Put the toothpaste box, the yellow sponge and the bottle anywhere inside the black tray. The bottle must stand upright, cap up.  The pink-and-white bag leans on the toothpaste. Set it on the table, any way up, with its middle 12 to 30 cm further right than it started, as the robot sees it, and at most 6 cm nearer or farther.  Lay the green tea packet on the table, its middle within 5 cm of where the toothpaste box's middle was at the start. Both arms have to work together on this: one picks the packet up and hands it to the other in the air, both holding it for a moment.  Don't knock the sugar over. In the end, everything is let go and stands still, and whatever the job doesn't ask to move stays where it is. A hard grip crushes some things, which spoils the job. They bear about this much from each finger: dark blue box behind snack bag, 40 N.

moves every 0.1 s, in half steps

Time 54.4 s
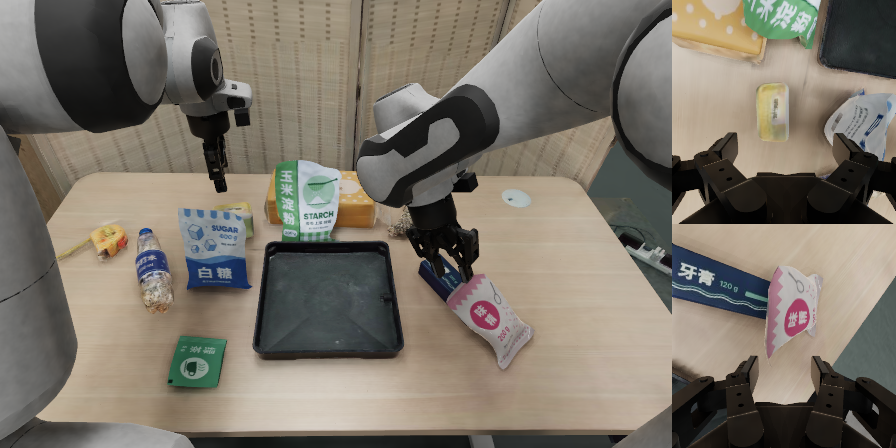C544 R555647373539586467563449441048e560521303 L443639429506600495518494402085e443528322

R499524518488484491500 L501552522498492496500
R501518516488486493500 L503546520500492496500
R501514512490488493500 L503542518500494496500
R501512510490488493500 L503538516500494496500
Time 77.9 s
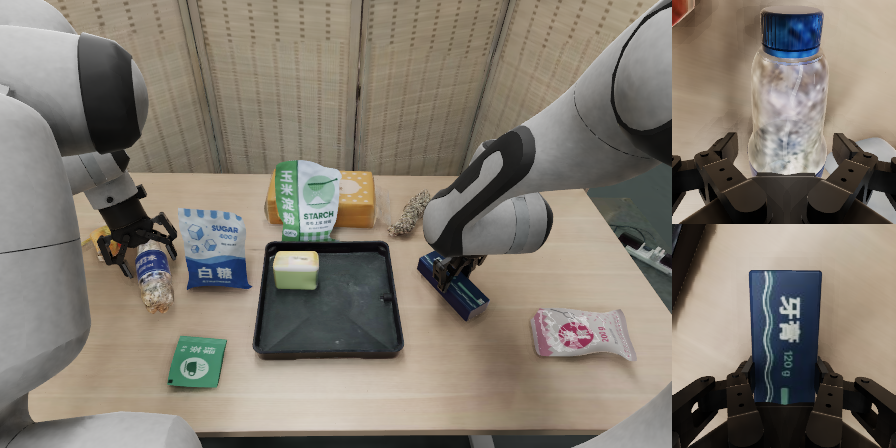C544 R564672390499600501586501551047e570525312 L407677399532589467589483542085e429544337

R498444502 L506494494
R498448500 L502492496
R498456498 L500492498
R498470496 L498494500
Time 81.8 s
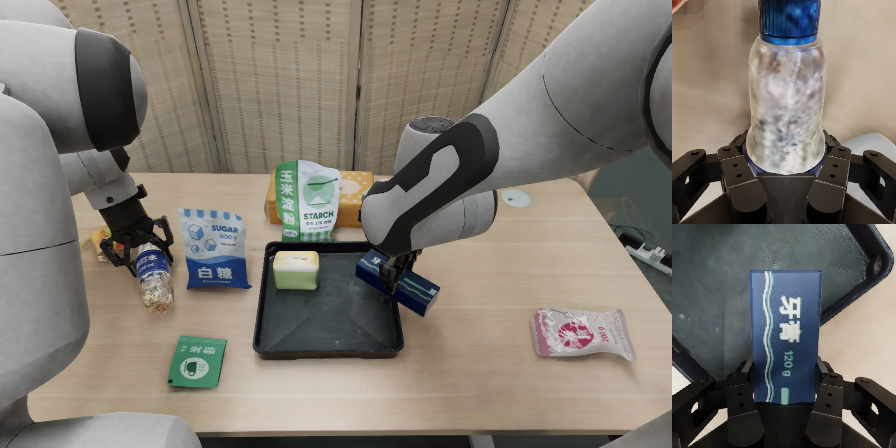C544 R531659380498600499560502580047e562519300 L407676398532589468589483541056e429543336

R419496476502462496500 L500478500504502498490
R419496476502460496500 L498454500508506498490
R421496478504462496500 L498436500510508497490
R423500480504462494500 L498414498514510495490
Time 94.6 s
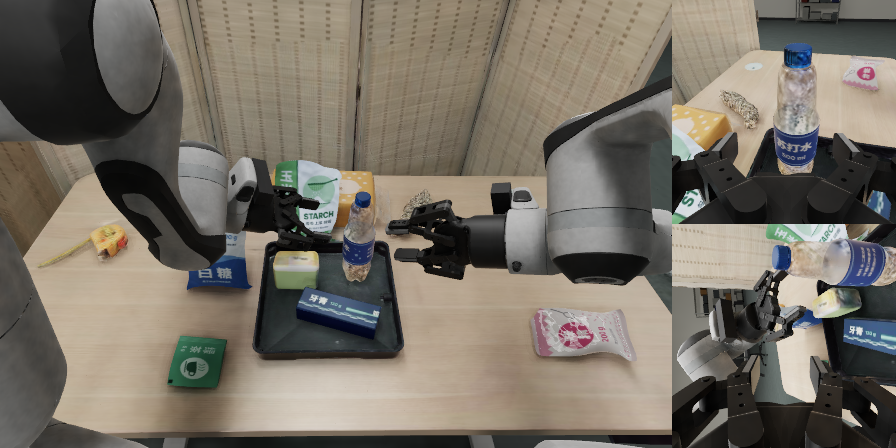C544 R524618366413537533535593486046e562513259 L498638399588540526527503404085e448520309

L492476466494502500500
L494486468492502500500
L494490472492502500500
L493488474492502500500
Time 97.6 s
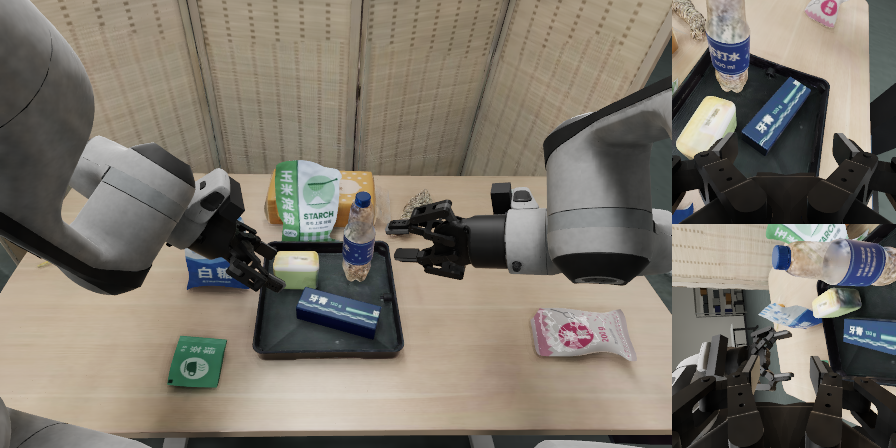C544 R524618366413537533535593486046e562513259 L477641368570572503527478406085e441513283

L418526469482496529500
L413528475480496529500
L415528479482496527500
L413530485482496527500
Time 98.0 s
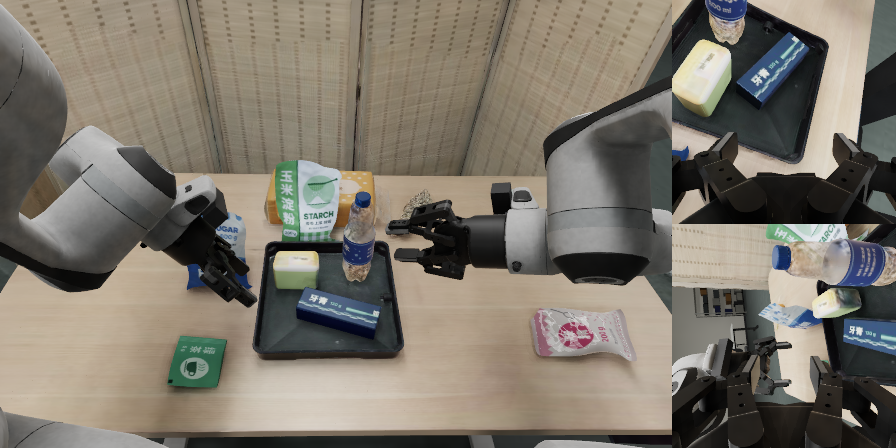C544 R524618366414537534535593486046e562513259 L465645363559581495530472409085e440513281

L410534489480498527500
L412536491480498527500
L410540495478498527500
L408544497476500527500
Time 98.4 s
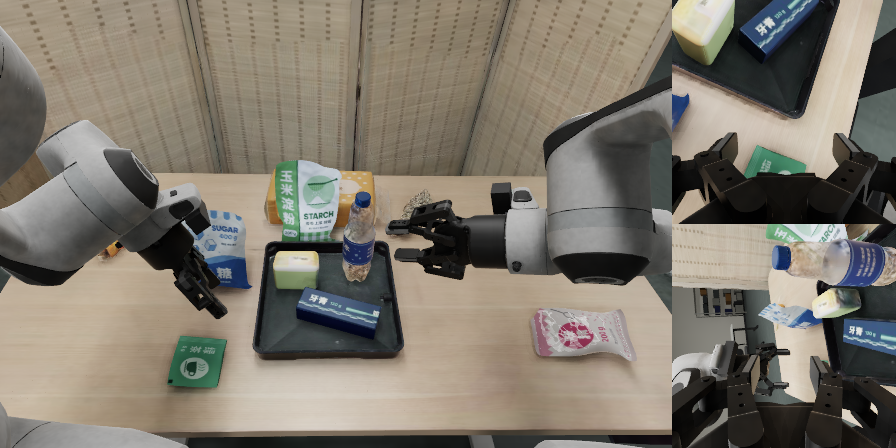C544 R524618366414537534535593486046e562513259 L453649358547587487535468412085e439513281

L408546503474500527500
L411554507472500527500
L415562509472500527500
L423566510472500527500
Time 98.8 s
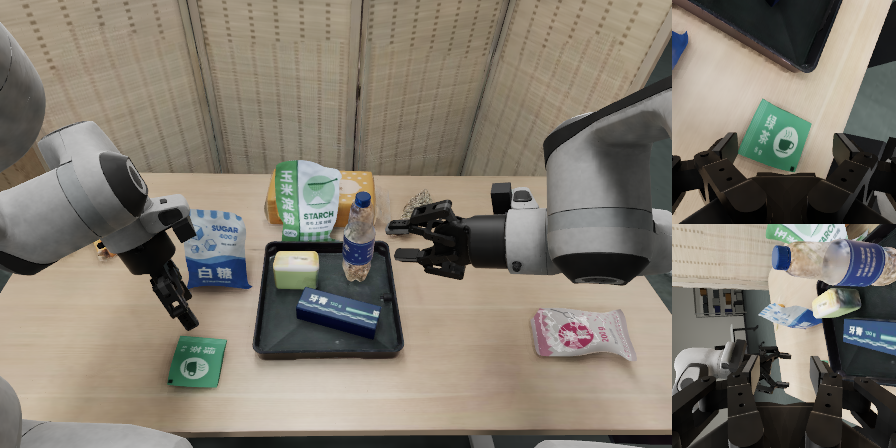C544 R524618366414537534535593486046e562513259 L440655355534591476541463416085e439514288

L447552513481500517500
L463554516483502513500
L473554517487502511500
L477554517489502513500
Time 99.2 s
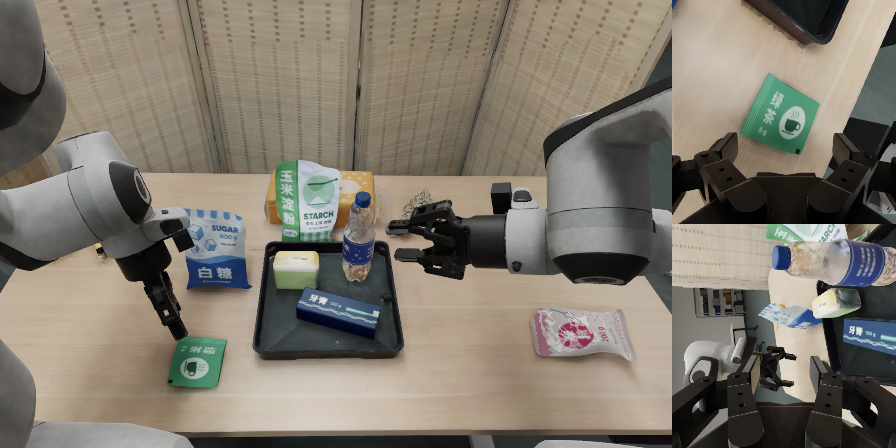C544 R524618366414537534535593486046e562513259 L435661354528591468543459420085e439516296

L479552519491500512500
L483548523493500512500
L489538525496502508500
L493536526498502508500
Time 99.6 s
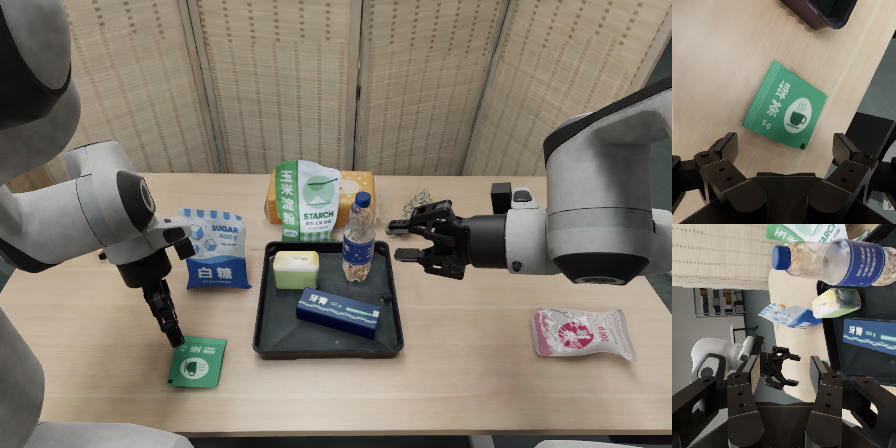C544 R524618366414537534535593486046e562513259 L433665353525590465545457422085e439517301

L497534526498502506500
L499536526498502508500
L501538524498502508500
L501538526498504508500
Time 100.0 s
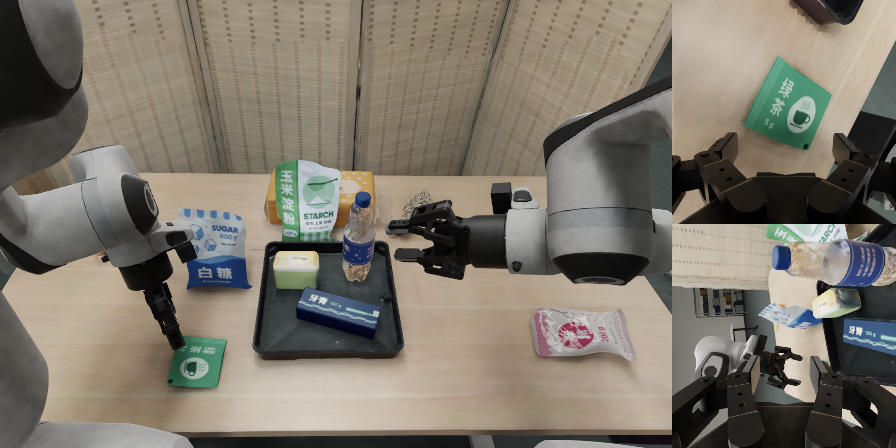C544 R524618366414537534535593486046e562513259 L433667353524590464546457423085e439518303

L501534526500504506500
L501528526
L499524526
L499520526
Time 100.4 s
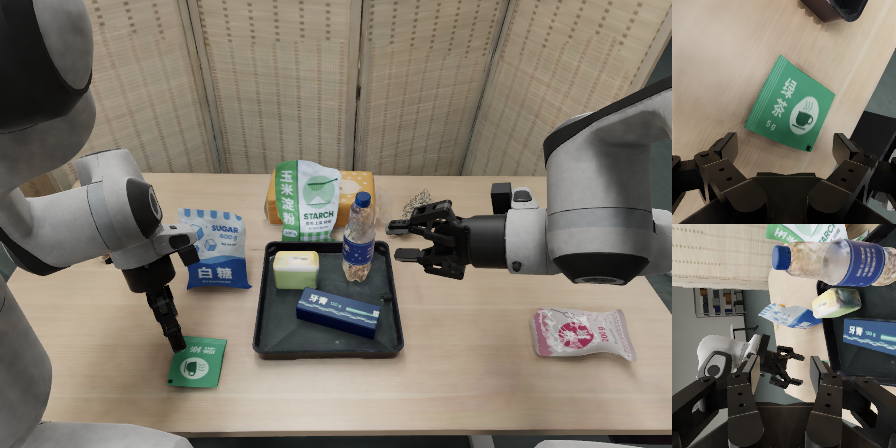C544 R524618366414537534535593486046e562513259 L433669353523590463546456423085e439519305

L501520526
L501520526
L501520526
L501520526
L501520526
L501518522
L501514516
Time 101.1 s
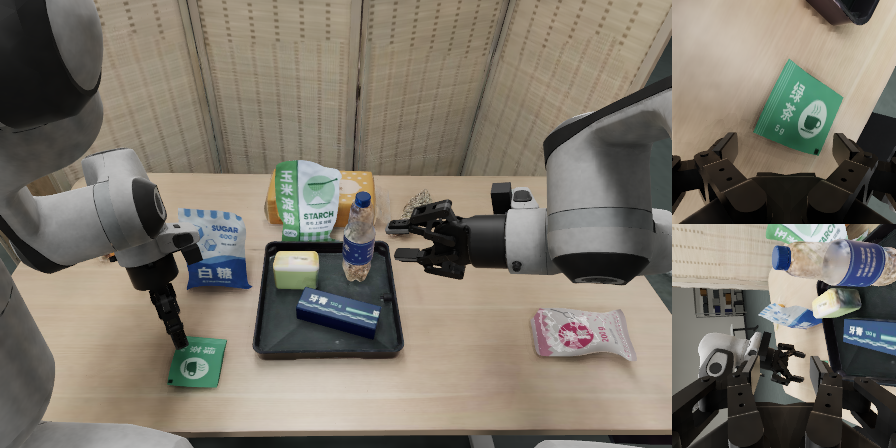C544 R524618366414537534535593486046e562513259 L433671355521591463546458422085e439520307

L500508508
L500502504
hold
hold
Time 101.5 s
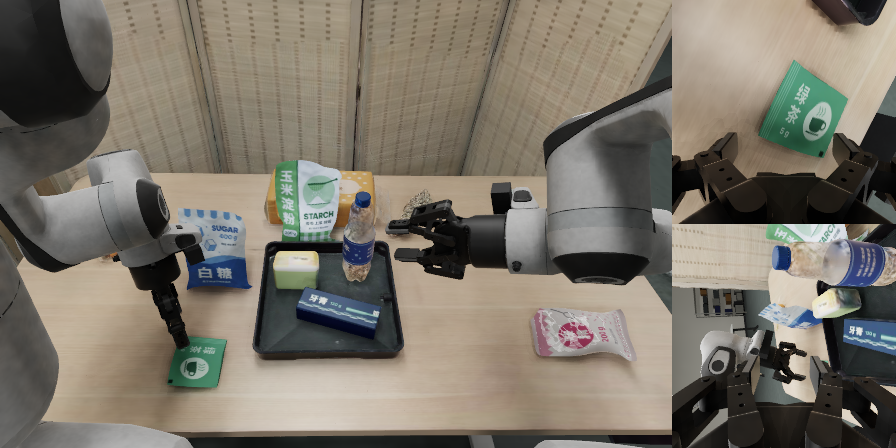C544 R524618366414537534535593486046e562513259 L433672356520591463546458422085e440521310

hold
L500502498
L502508496
L502512494
L504518492
L505522490
L507522488
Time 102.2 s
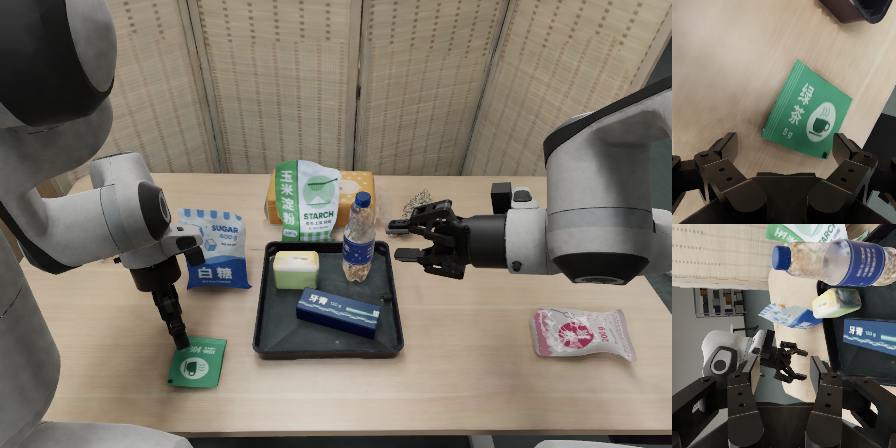C544 R524618366414537534535593486046e562513259 L433673356520591463546458422085e440521311

L507524488
L509524486
L509522486
L511522487
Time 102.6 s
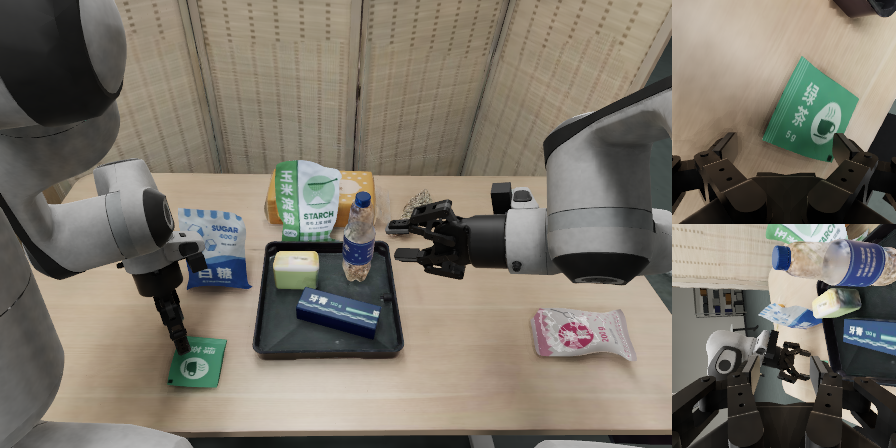C544 R524618366414537534535593486046e562513259 L432676355519591462546458422085e440522313

L513520487
L513520487
L513522485500498494500
L515526483500498494500
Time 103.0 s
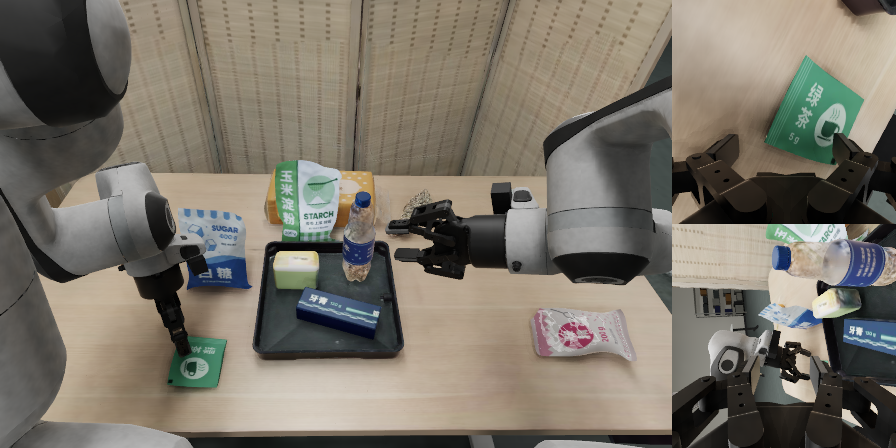C544 R524618366414537534535593486046e562513259 L432678355518591463546459422085e440523314

L515526481500498494500
L515522481500498494500
L515518481500498494500
L513512483500498494500
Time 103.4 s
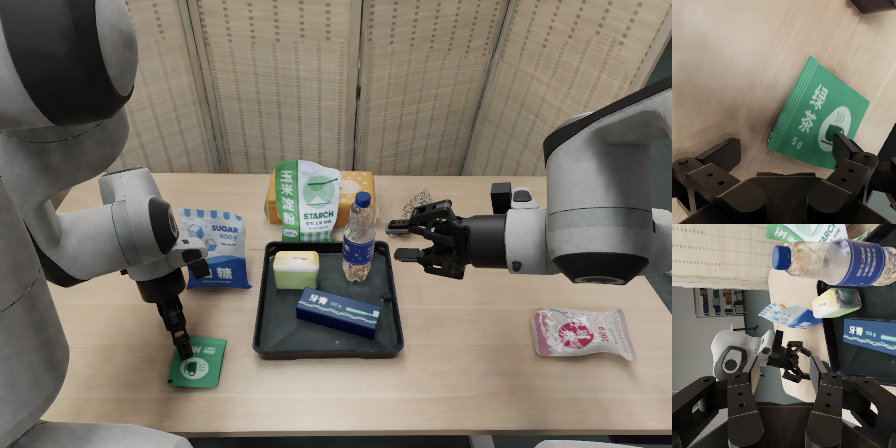C544 R524618366414537534535593486046e562513259 L433680355518591463547459422085e440524316

L513510483500500492500
L513508483500500492500
L513508485500498492500
L513508485500498492500
L513506485500500494500
L511506485500500494500
L511506485500500494500
L511506485500500494500
L511506485500500494500
L511506485500500494500
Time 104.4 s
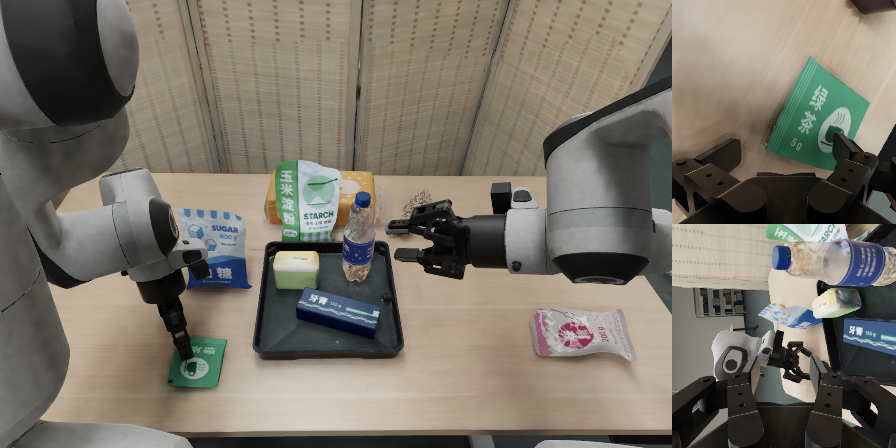C544 R524618366414537534535593486046e562513259 L433680355519591463547458422085e440524316

L511506485500500494500
L509506486
L504504492
hold
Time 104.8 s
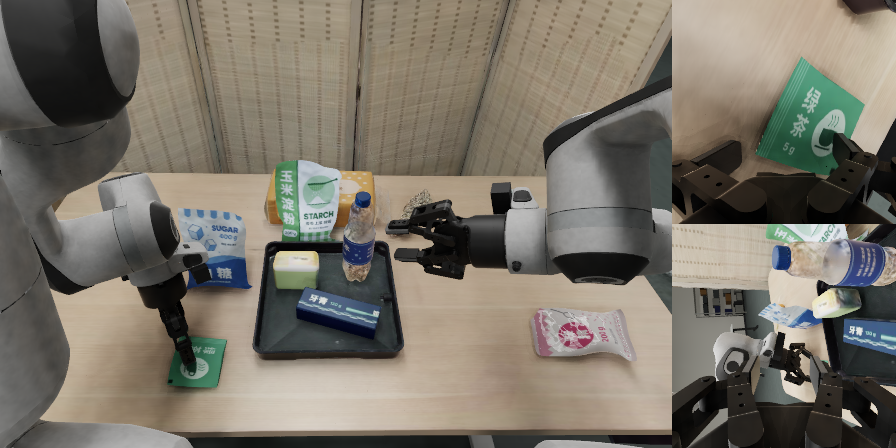C544 R524618366414537534535593486046e562513259 L434681353520590462546457422085e440524316

hold
hold
L500502500502500498460
L500504500502500498460
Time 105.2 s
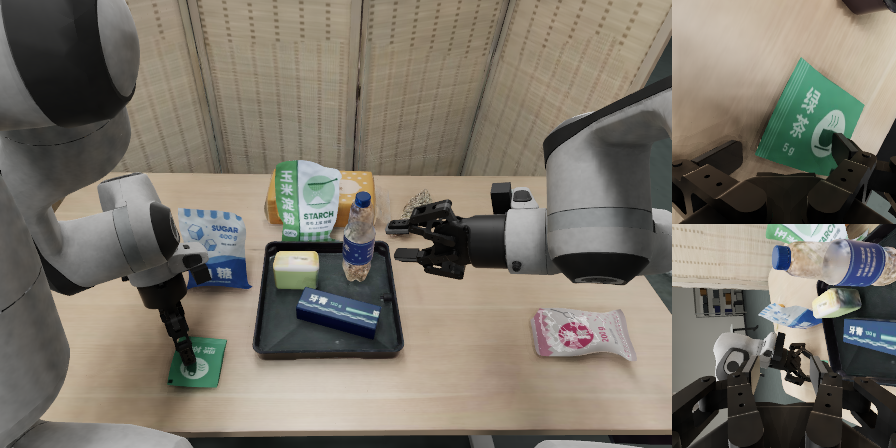C544 R524618366414537534535593486046e562513259 L434681353520590462546457422083e440524316

L498504500502500500462
L498502500500500500477
L498502500500498500492
L498502498
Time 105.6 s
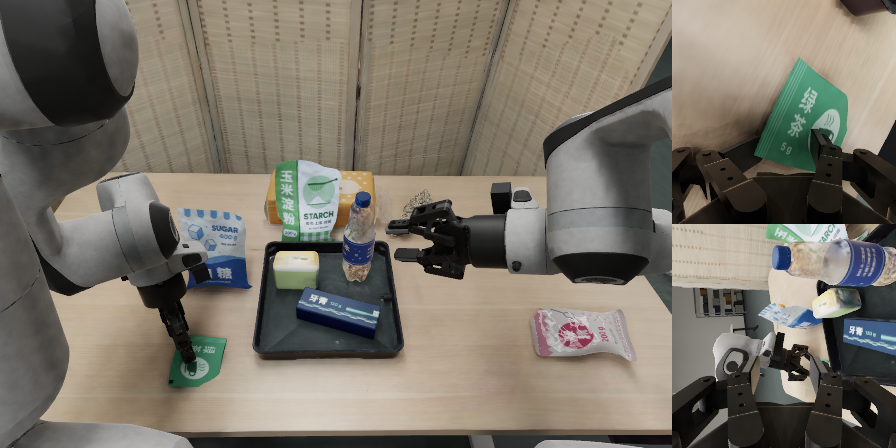C544 R524618366414537534535593486046e562513259 L434681353521591463545458421045e440524316

L498496498500498500491
L498492498500498500491
L498488498500498500482
L498486496498498500488
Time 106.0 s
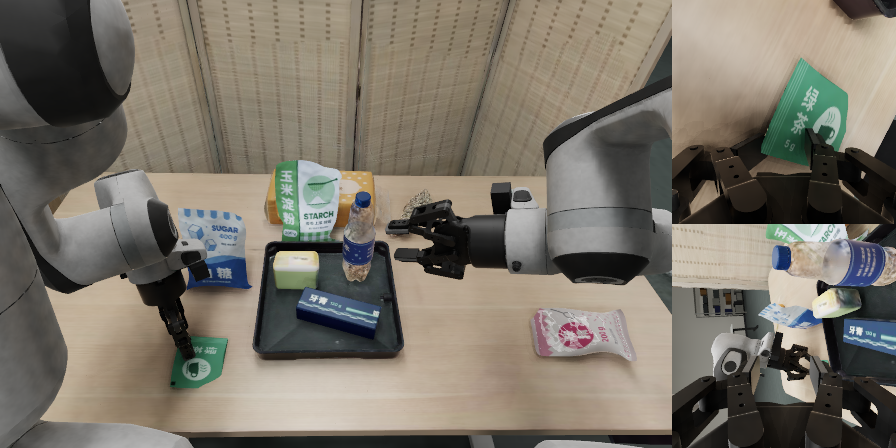C544 R524618366414537534535593486046e562513259 L435679354521591464545458421034e440523315

L498486494498500502483
L496484494498498502485
L494484494500498502479
L492482494500498504481
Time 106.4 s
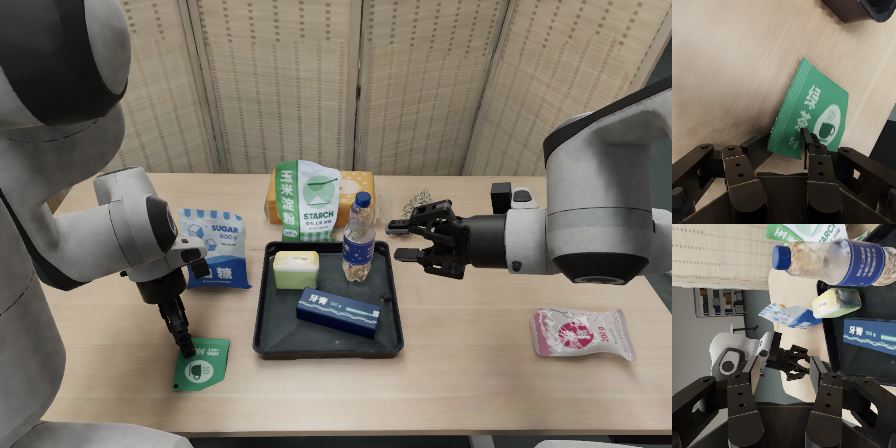C544 R524618366414537534535593486046e562513259 L435678354522590463545457421027e440523314

L492482494500498504473
L492480494500498504474
L492448498498498504475
L490418501496500504476
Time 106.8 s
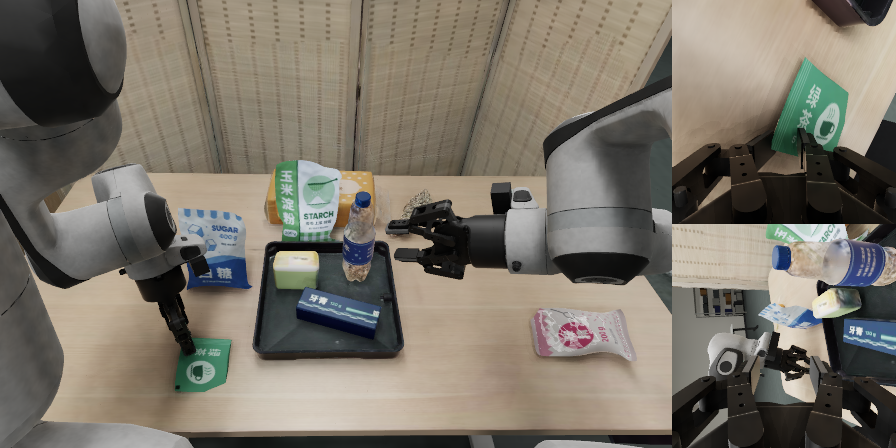C544 R524618366414537534535593486046e562513259 L436676354523590463544456422019e440522312

L488390507490500499478
L485372513486500497484
L483384517484498497489
L477402519486498501494
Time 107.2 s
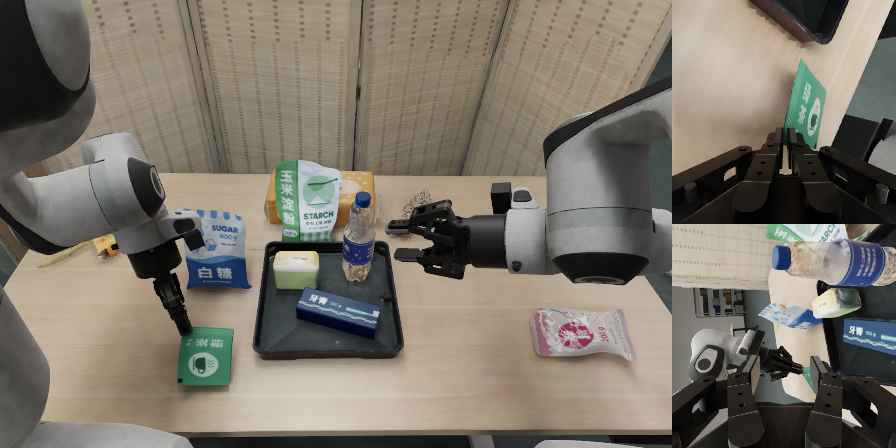C544 R524618366414537534535593486046e562513259 L437662355527587458542450424004e439518304

L475436513488498503500
L474460505490500505500
L474474499494500508500
L474478497494500508496
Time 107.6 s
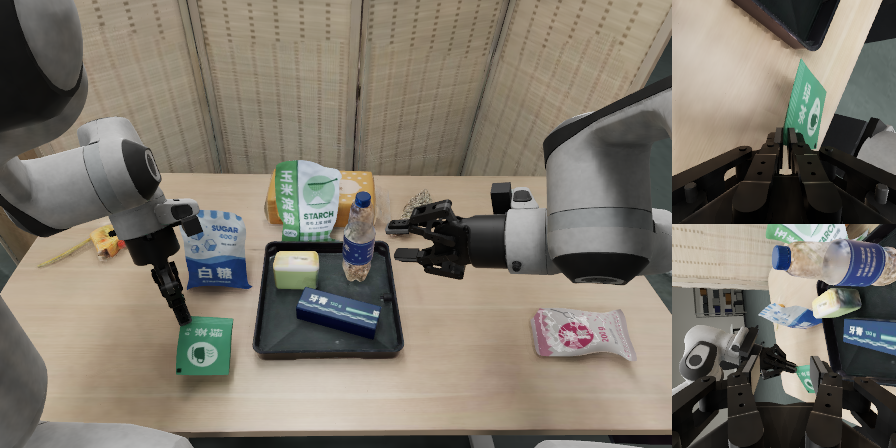C544 R524618366414537534535593486046e562513259 L437658356529585456541448425004e439518303

L474480497494498508496
L474480497494498508496
L474480499494498508496
L474480499494500508496
L474480499496500508496
L474480499496500508496
L474480499496500508496
L474480499496500508496
L474480499496500508496
L478480501496498506496
L484482501
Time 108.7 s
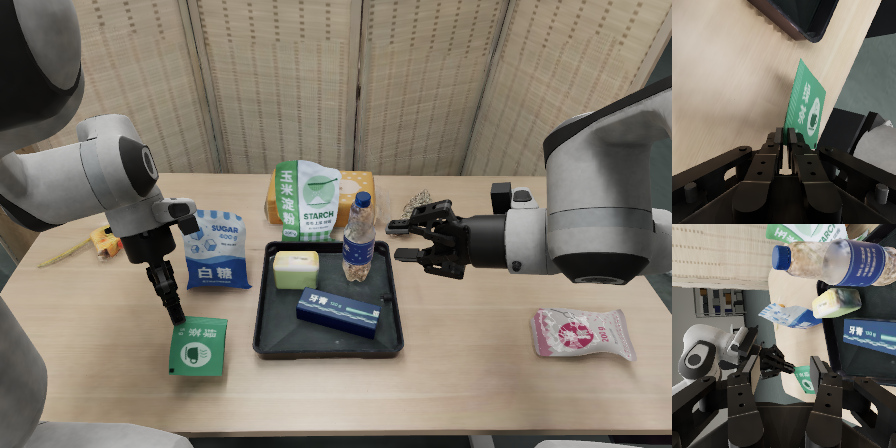C544 R524618366414537534535593486046e562513259 L435657356526585454542447426004e439518302

L492486502
L498490498
L500492498
L500492498
L500492498
L500492498
L500492498
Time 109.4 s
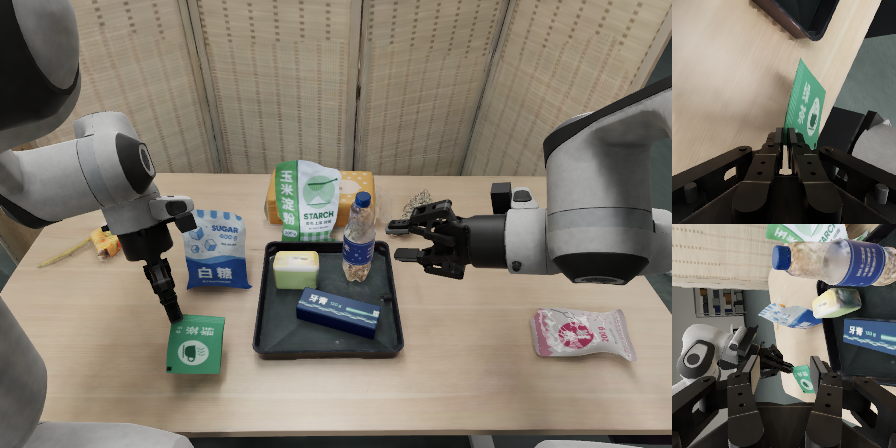C544 R524618366414537534535593486046e562513259 L434656356526585454543447427004e439518302

L500494498
L500494498
hold
hold
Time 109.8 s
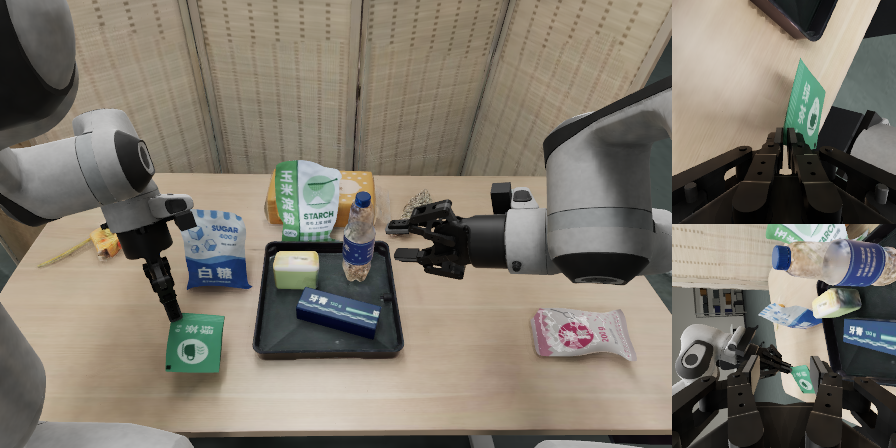C544 R524618366414537534535593486046e562513259 L434655356526585454543447427004e439517301

hold
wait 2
L526486497494492498496
L552468497488482495496
L554468499490482493496
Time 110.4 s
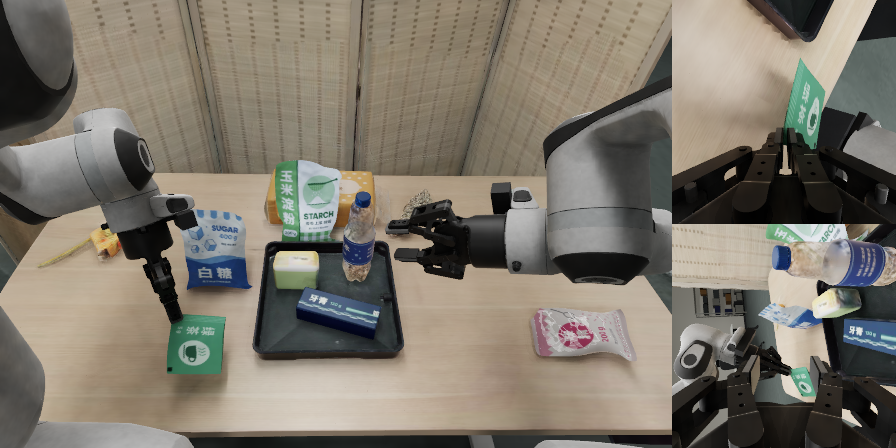C544 R524618366414537534535593486046e562513259 L436653354528583452546445431004e439517301

L574460508489476489496
L587454513487468485496
L579462514489472485496
L581462518487468485496
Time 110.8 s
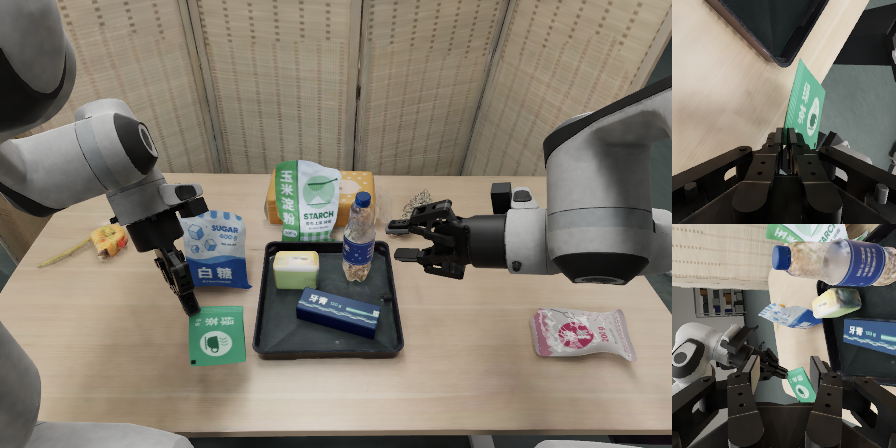C544 R524618366414537534535593486046e562513259 L444647354537578450552438441004e439516299

L585462519483462483496
L587464521481456479496
L585468523479454477496
L577474526481454475496
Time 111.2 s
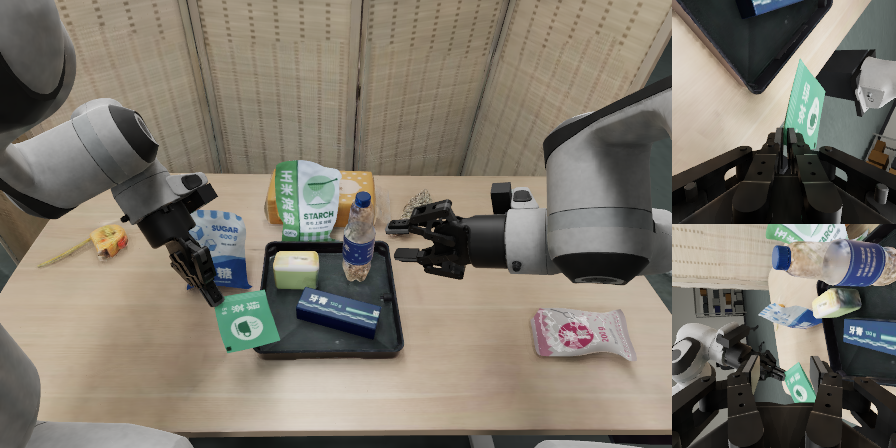C544 R524618366414537534535593486046e562513259 L455641355553570452556428459004e439516298

L568478530481452473496
R488500503 L560480533481452473496
R476498505 L554484533482450471496
R464498508 L552488533484450469496
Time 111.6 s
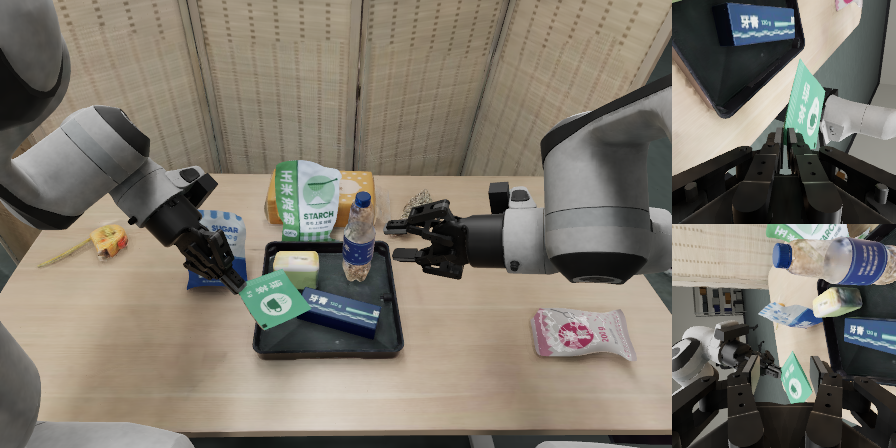C544 R523617366413538533535593486046e562513259 L464636358571558460554419478004e439516299

R455498510 L550490533484450469496
R451498511 L550490533486450469496
R451500511 L550488533486450469496
R455500512 L548486535488450467496
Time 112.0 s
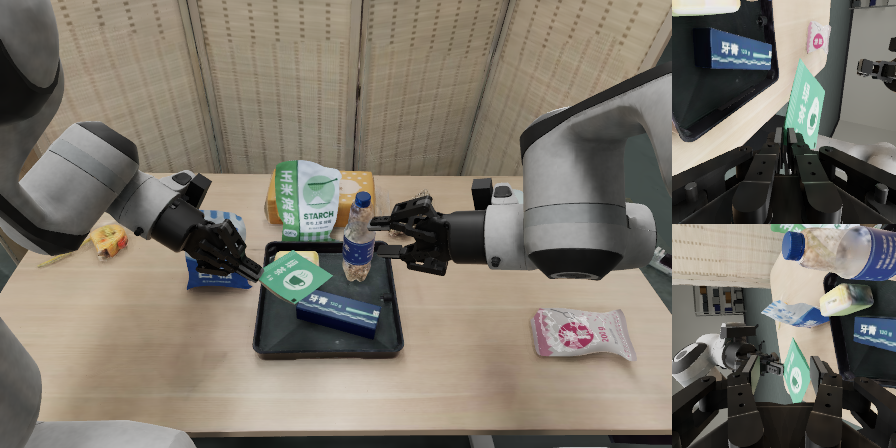C544 R516617367413537533535593487046e562513259 L471632362586545474545411496004e438517299

R461502510 L544486532488454469496
R469504510 L533490528491462475496
R481504509 L527492526493466480496
R490506507 L523492525495470482496
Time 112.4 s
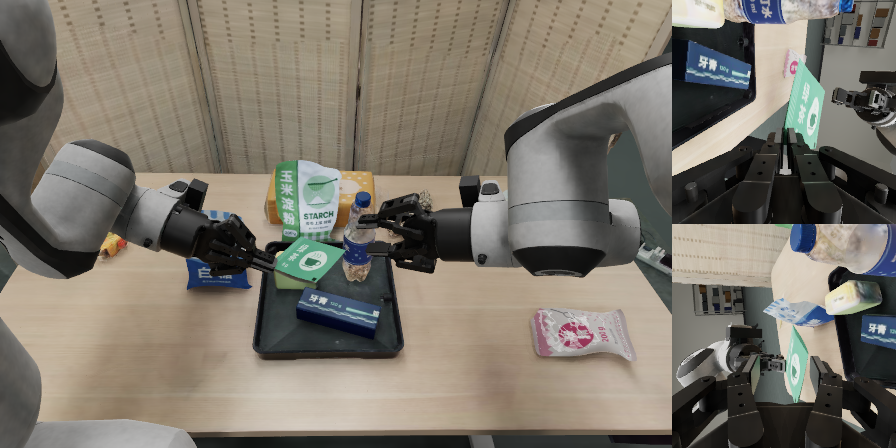C544 R513616368413538533535593487046e562513259 L476630365593534487535407506004e438517299

R494506508 L519492523495472484496
R494506508 L517492521497474486496
R494506508 L513494519497478488496
R494506508 L513492519497478488496
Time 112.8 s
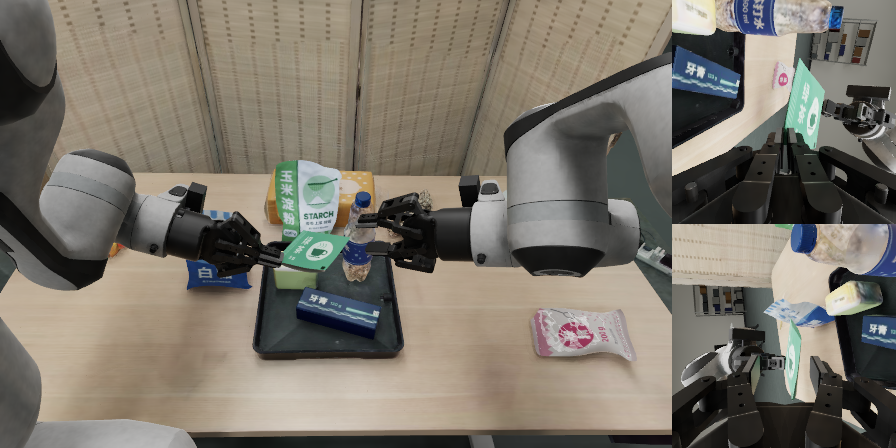C544 R513616368413538533535593487046e562513259 L479629366595529493530405511004e438517299

R496508506 L513492519497476488496
R498506506 L513492519499478488496
R500506506 L509494515498482492496
R502504506 L505496512500486494496
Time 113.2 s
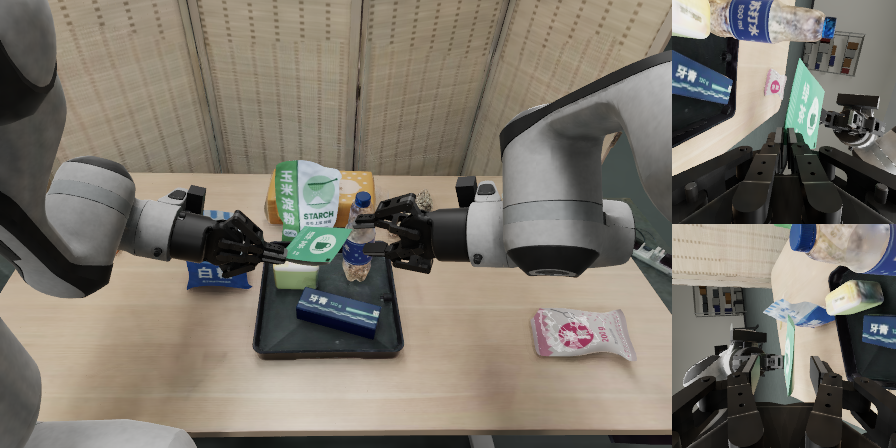C544 R512616368414538533535593486046e561513259 L480628368597525498525404514004e438517299

R502502504 L503496512500488496496
R502502504 L503496512502488496496
R502502502 L501498510502488496496
R502502502 L501498510502490496496
